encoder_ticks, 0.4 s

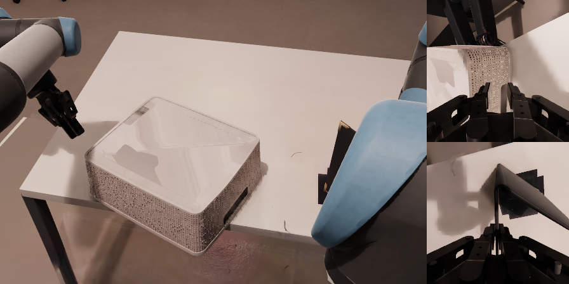R joints -192 -68 92 -128 -90 -181, 692 -257 209, 26 -5 -96, 19 98 0, 6. L joints -163 -42 57 -78 -121 224, 655 461 132, -21 -61 -76, 25 72 -65, 25. Camera -61 -50 811, 73 18 -66, 24 -97 0
-135,1269,3089,586,1027,-10,6,197,1565,2699,1158,668,4596,25

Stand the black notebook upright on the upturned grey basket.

-122,1234,3016,697,1024,3,0,197,1565,2699,1158,668,4596,25
